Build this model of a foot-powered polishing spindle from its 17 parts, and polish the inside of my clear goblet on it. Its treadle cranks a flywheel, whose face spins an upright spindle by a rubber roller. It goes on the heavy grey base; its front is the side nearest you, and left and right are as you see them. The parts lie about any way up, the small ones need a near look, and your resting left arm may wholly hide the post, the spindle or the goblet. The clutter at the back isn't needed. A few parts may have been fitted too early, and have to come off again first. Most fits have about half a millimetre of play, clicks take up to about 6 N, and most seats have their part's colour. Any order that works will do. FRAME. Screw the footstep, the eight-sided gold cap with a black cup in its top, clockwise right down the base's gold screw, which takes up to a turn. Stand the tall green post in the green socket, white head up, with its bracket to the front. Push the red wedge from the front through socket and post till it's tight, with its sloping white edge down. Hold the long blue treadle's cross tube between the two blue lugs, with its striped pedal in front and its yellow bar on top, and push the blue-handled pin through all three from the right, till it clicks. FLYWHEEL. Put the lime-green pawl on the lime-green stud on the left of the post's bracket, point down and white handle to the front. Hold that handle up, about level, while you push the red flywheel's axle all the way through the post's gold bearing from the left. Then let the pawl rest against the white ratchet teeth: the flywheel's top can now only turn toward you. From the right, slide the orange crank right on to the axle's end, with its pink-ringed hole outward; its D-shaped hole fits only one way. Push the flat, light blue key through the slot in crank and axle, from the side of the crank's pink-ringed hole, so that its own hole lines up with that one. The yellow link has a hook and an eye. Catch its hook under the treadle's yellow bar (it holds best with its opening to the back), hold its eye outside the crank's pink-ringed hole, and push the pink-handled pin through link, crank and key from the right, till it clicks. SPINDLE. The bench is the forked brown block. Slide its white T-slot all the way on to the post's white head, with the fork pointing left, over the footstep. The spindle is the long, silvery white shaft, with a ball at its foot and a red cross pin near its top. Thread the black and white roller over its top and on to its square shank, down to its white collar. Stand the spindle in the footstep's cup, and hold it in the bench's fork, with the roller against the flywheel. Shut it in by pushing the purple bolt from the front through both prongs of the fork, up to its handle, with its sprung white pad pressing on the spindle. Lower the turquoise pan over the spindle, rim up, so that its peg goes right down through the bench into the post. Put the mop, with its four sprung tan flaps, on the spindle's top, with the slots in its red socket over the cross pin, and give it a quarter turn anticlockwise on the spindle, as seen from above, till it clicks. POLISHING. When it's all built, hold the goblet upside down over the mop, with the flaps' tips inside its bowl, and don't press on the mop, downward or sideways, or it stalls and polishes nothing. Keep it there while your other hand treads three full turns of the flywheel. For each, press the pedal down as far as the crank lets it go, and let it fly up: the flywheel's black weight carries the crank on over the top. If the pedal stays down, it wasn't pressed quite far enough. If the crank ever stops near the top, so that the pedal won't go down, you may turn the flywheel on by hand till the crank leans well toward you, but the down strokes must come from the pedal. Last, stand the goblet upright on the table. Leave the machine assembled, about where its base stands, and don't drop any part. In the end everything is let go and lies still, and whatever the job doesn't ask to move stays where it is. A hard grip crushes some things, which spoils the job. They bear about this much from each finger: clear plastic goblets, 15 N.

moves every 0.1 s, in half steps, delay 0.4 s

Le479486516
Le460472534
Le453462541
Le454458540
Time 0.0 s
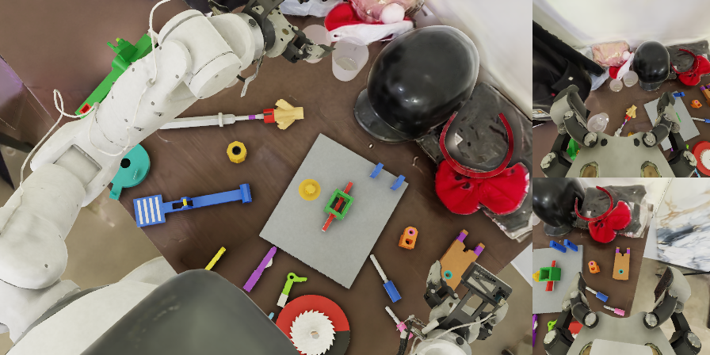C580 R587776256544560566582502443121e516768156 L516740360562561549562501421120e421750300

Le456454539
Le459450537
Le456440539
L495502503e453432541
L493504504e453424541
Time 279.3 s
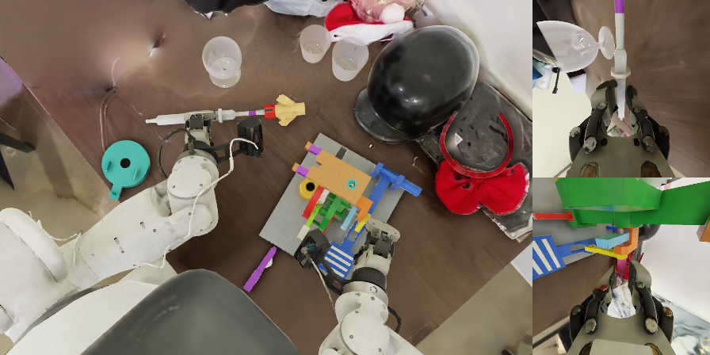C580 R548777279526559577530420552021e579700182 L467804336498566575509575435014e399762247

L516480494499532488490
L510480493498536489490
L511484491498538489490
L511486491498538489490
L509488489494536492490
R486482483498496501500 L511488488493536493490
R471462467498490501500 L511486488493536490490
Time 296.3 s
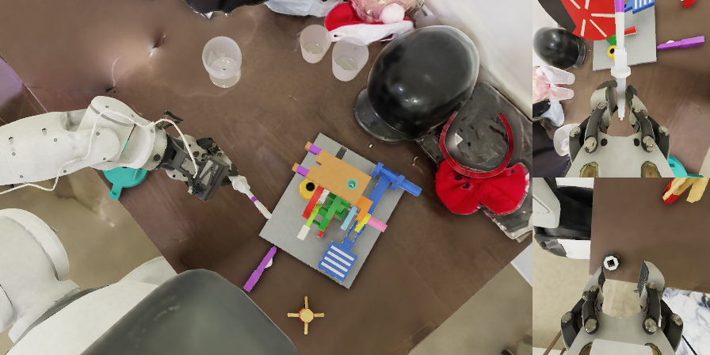C580 R528804201465588531564498577059e569686136 L484783302578561486455539420014e362726284

R498504487
R500506486501498502500
R501504490
R503502493
hold
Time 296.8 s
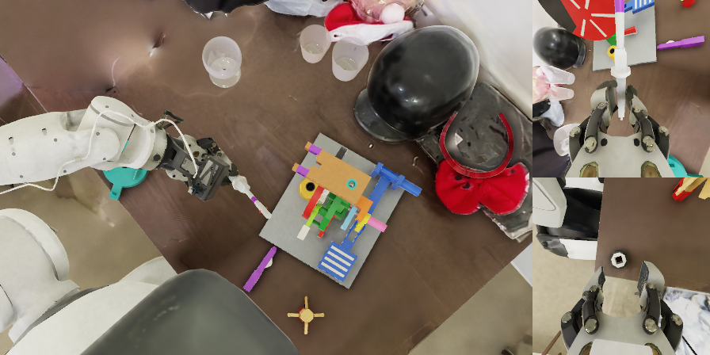C580 R527805197462587532562498578059e569684137 L484783302578561486455539420014e362726284

hold
hold
hold
R492520506
R483538511
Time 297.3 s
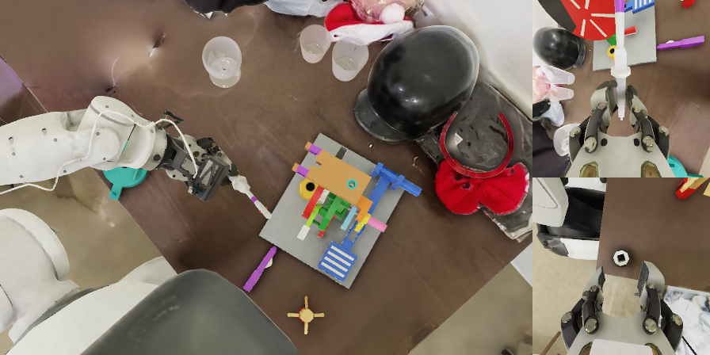C580 R527805196461586532562498579059e569684137 L484783302578561486455539420014e362726284

R485526510
R491516508
R493518507
R494514506498500501460
R497504502498502501460
R501500502500502500460
R501500497500500500464
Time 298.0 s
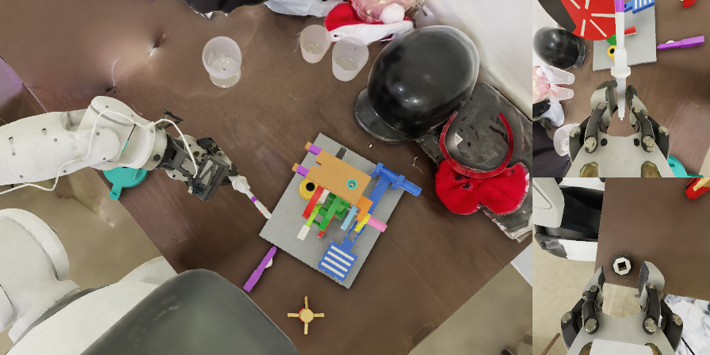C580 R524811198461586532562498579059e568693132 L484783302578561486455539420014e362726284

R499500498500500500464
R499502498500500500464
R500486500
R500470500
R500462500
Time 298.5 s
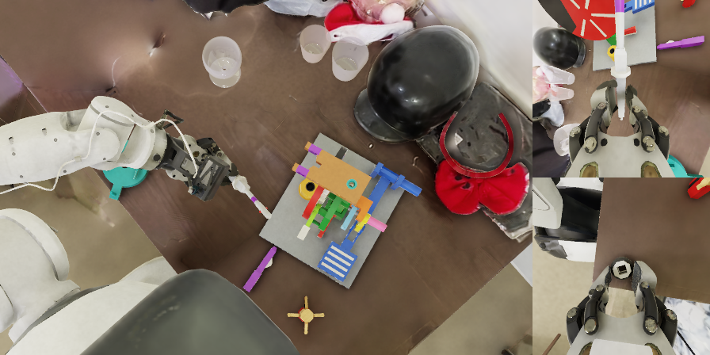C580 R524812198461586532562499578037e567696130 L484783302578561486455539420014e362726284

R500462500
R502478499
R503492501
hold
hold
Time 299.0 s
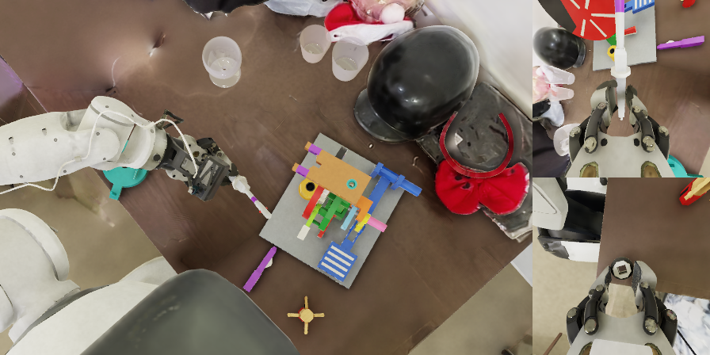C580 R524807198461586532562499578037e569689135 L484783302578561486455539420014e362726284

hold
R498480526505502504490 L501496494494504492490
R496462548510504508490 L505490489490508485490
R497454560514504510490 L502492492487508484490
R499470539509502506490 L502496496491506489490
R502468539508502504490 L502496496491504489490
R499456549507502507490 L507488488487506484490e504496509
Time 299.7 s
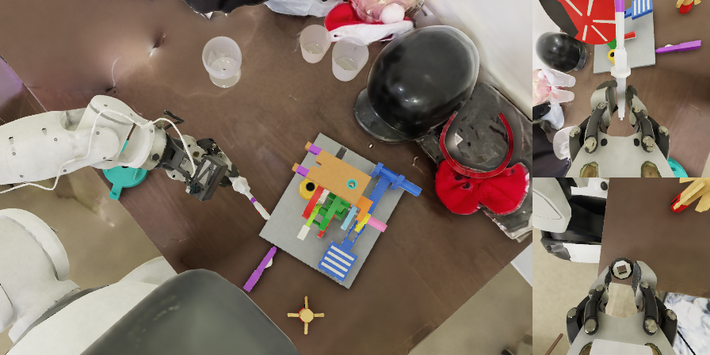C580 R523802201460585534563499578037e569685136 L485782301580557483455539420014e362726284

R501448559510502508490 L507488488486506483490e504498509
R502468539508500504490 L503494493492504491490
R504466538507500503490 L503494493492502491490
R504454545506502506490 L507488488487504484490
R506444556509502503490e502490506 L508488487485504481490
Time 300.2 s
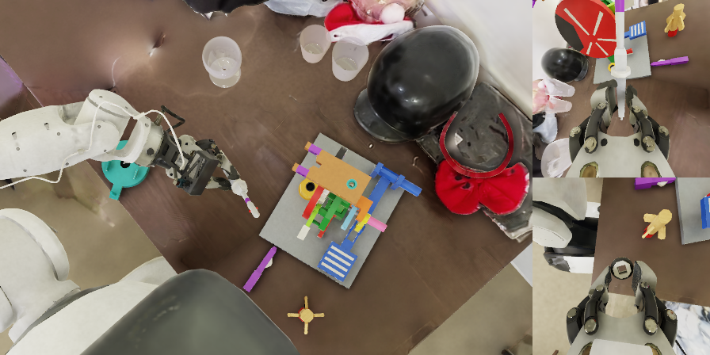C580 R522792213454579541565499576037e569684136 L486779299586544473455536418014e363726285

R504466536506500501490e502492506 L504494492491502489490
R504464531503500501490 L504492492491502489490
R504452538504502502490 L507484488486504483490
R509442549506500501490 L506486487485504481490
R507464532 L504492492491502489490
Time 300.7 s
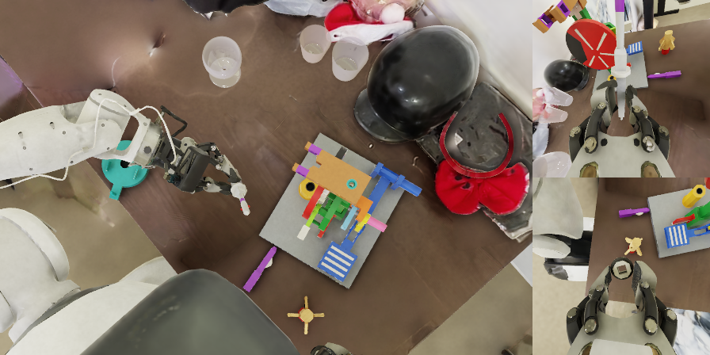C580 R523782224452574546567497575037e568683136 L487777296589531466457534416014e364729285

R508462531502500496490 L504492492491502489490
R506450534501502497490 L507484488487504484490e511512505
R507438543504502495490 L507486486485504484490e515516504
R506462527 L504490492491504489490
R504460528500502493490 L504490492489504488490
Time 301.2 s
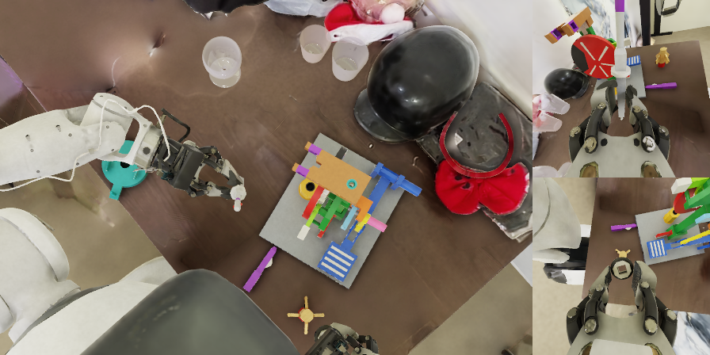C580 R524771232451573548568497574037e568680138 L488774294591516461458530414014e366732284

R502448535499504491490 L507484488487504484490
R502438542502502489490 L507484486485504484490
R503460527502500492490 L506490491489504488490
R499460527501500490490 L503498498
R493450536498504487490
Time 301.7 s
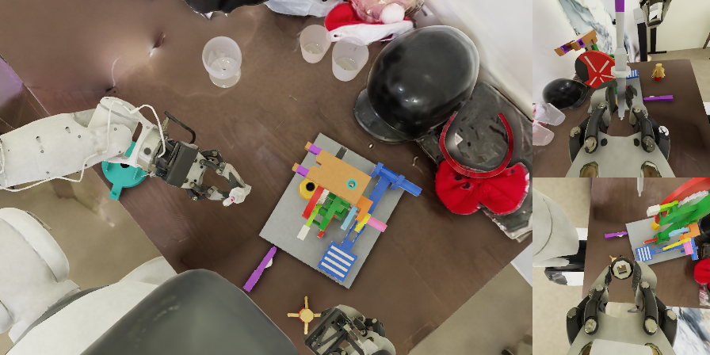C580 R525759240455574550570495571037e568673142 L489770291590500457459527413014e369735285

R490438543499504484490
R492460527501500490490
R487466530501500490490 Le498492508
R475460538498502487490 Le498492508
R467450544499500484490
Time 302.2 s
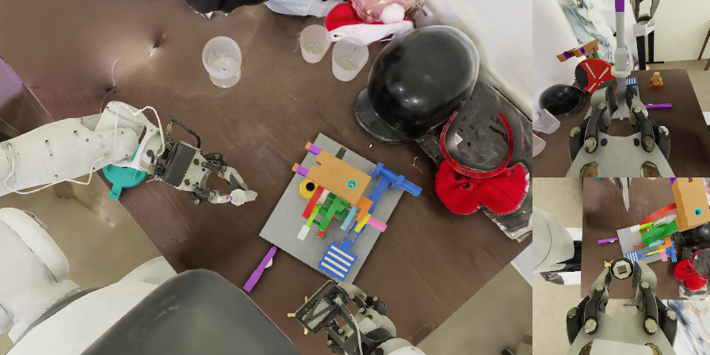C580 R524747249463578550571490569037e565661149 L490769290589492456459524412014e371738284

R478468529501500490490
R472474530501500490490
R459474537501500490490
R448468544501496487490e467466555
R467480527500498493490
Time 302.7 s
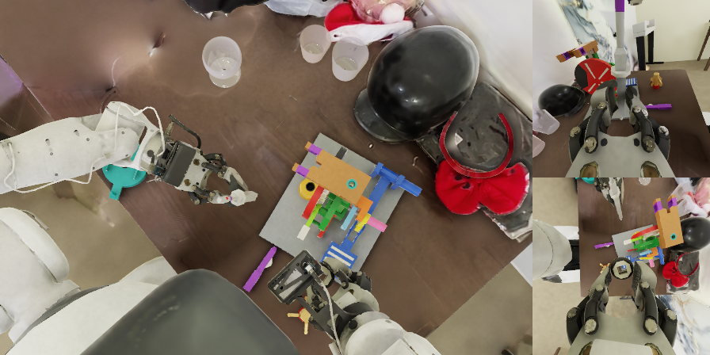C580 R519737257471582550571484568037e558648159 L490769289589492455458524412014e371738285

R460484527499496496490
R450486533499496496490
R438484541501494494490
R462490525
R459492525501496497490
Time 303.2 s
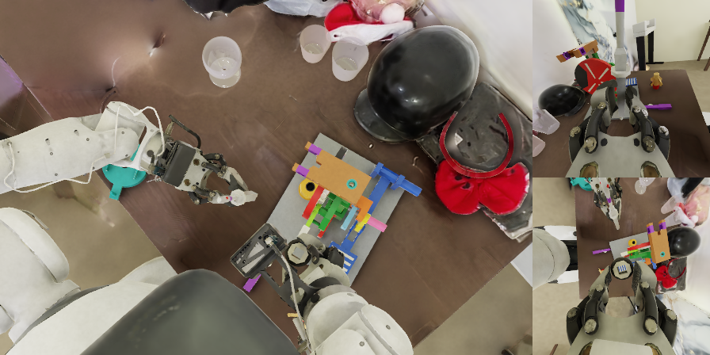C580 R509731265477584549570479568037e551641169 L490769289589491455458524412014e371738285

R447494533501494497490
R438492536501492497490
R457494526
R466496520502496499490
R467500519
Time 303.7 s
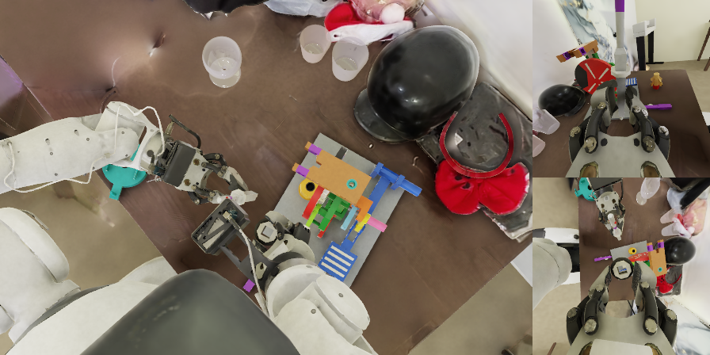C580 R498728273478585549567476571037e544637180 L490769289589491455459524412014e371738285

R466500518501496502490
R472498516e498506526
R479498512500496500490
R482498509
R485500510
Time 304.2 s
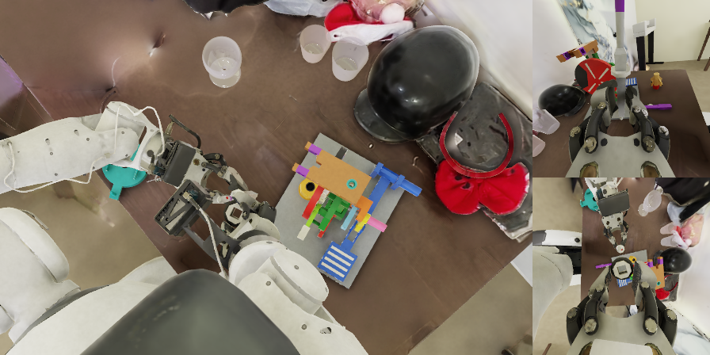C580 R487727278478585548564475573037e538635189 L490769289589491456459524412014e371738285

R487500509
R486498507
R486498507501498502490
R490498507
R495500503
